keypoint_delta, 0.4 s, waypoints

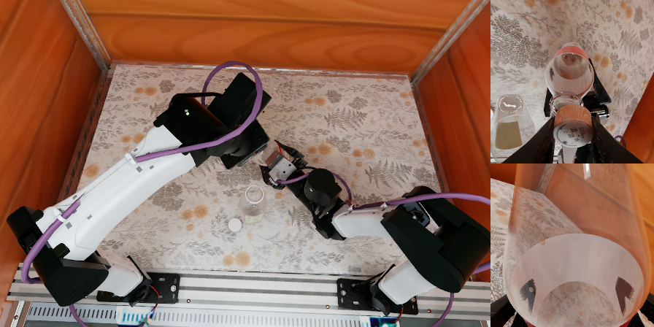R 78 651 341, -60 12 79, 65 -52 56, 68. L 30 530 293, 37 86 35, 77 -50 40, 28. Camera 779, 2 90 43, 100 -2 0

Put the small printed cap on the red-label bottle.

R500500500509494508495505495 L505516504488509493504497500
